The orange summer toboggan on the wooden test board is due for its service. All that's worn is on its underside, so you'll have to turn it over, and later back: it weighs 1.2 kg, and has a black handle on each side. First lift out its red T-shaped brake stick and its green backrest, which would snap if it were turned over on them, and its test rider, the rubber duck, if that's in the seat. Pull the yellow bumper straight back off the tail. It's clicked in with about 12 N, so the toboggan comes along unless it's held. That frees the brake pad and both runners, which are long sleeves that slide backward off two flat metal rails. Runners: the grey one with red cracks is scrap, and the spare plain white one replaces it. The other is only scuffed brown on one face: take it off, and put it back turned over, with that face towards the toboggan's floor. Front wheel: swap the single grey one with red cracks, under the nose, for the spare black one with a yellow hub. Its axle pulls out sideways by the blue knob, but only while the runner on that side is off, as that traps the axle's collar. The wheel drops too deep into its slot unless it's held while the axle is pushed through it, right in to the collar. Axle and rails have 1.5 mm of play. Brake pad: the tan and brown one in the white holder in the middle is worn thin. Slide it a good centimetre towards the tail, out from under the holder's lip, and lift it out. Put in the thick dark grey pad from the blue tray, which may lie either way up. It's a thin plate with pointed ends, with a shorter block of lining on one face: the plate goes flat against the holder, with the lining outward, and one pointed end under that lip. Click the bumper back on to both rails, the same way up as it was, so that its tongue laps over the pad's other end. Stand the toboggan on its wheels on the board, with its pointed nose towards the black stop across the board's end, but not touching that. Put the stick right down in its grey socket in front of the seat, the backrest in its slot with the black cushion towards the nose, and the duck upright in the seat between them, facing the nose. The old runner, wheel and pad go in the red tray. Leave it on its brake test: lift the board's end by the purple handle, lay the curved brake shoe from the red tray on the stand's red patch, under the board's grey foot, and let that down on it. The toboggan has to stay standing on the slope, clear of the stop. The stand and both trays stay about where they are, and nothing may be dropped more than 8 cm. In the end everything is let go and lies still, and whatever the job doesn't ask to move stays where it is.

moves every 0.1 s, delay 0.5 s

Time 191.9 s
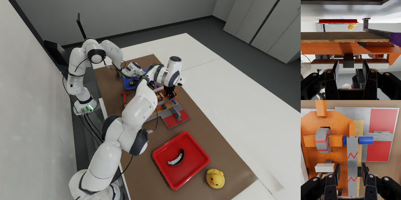C553 R538693398499600501545501411043e473633298 L507708434547500412588500547050e401623453

R502496497 L496499499
R502496497 L497499500
R502496497 L498499501
R502496497 L499499502
R501496498 L499499502
R500496498 L499500502
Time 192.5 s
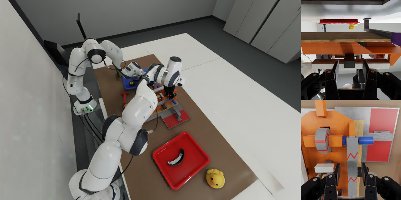C553 R538693398499600500545501411043e473633298 L506708434546500411589500546050e401623453

R500497498
R500498498
R500498498
R499499499
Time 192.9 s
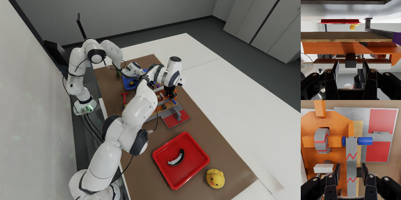C553 R539693398500600500545500411043e473633298 L506708434545500411589500545050e401623453

R499499499
R499499499
R499499499
R499499499
R499499499
R499499499
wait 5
R499507499 L503500493
R499513499 L507500486
R499518499 L510500481
